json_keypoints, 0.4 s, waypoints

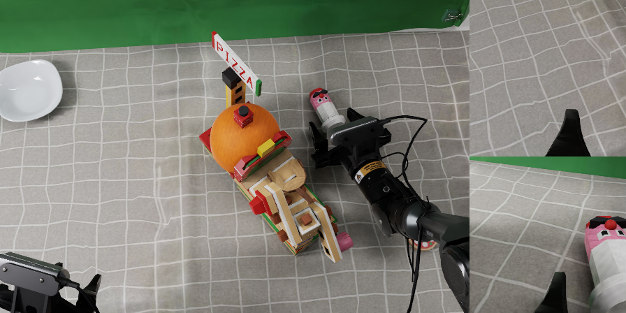R 518 -168 28, 90 27 -36, 29 -96 0, 71. L 241 249 172, 67 -24 -70, -34 -94 0, 50. Camera 94 41 929, 38 -3 -92, -7 -100 0
{"right": {"points": [411.0, -199.8, 70.4, 505.4, -124.1, 27.6, 531.6, -211.2, 27.9]}, "left": {"points": [160.9, 277.9, 256.7, 229.1, 216.0, 172.2, 253.1, 281.7, 172.3]}}

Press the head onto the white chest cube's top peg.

{"right": {"points": [410.3, -200.3, 69.3, 504.2, -124.8, 24.8, 530.3, -212.7, 25.2]}, "left": {"points": [160.8, 277.9, 256.5, 229.2, 216.1, 172.1, 253.0, 281.7, 172.3]}}
